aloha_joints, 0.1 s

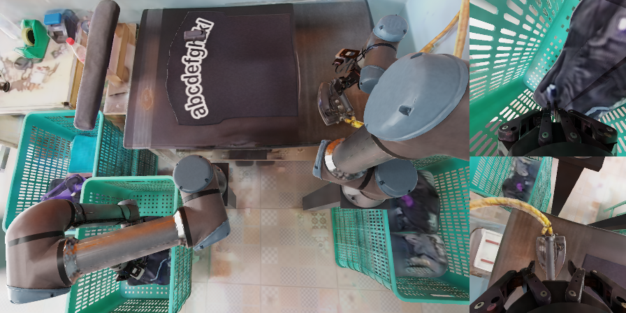R joints 73 -93 141 -138 -90 -35, 361 -253 158, 0 0 -100, -31 95 0, 75. L joints 198 -17 116 -196 -64 -109, -385 656 -192, -45 -3 -89, 57 -78 -27, 9. Camera -134 98 1036, 25 8 -96, 2 -100 -8
[3.461, -0.304, 2.022, -3.416, -1.123, -1.896, 0.11, 1.269, -1.625, 2.469, -2.404, -1.573, -0.604, 0.86]

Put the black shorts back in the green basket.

[3.592, -0.131, 1.849, -3.498, -1.136, -1.752, 0.00, 1.269, -1.625, 2.469, -2.404, -1.573, -0.604, 0.87]
